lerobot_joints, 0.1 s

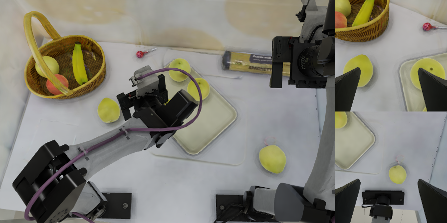R joints -10 86 110 -88 -5 -8, 272 -270 310, 43 1 -90, -1 -100 -1, 86. L joints -47 90 52 -26 -72 -54, 315 113 142, 79 54 -28, 52 -84 -14, 87. Camera -2 -22 885, 33 5 -94, 2 -100 -5
{"right_j1.pos": -9.9, "right_j2.pos": 86.5, "right_j3.pos": 109.5, "right_j4.pos": -88.4, "right_j5.pos": -4.6, "right_j6.pos": -8.4, "right_grip.pos": 99, "left_j1.pos": -47.2, "left_j2.pos": 90.2, "left_j3.pos": 51.8, "left_j4.pos": -25.5, "left_j5.pos": -71.7, "left_j6.pos": -53.9, "left_grip.pos": 100}

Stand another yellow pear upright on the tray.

{"right_j1.pos": -9.9, "right_j2.pos": 86.5, "right_j3.pos": 109.5, "right_j4.pos": -88.4, "right_j5.pos": -4.6, "right_j6.pos": -8.4, "right_grip.pos": 100, "left_j1.pos": -39.5, "left_j2.pos": 79.4, "left_j3.pos": 43.6, "left_j4.pos": -18.8, "left_j5.pos": -60.2, "left_j6.pos": -41.3, "left_grip.pos": 100}
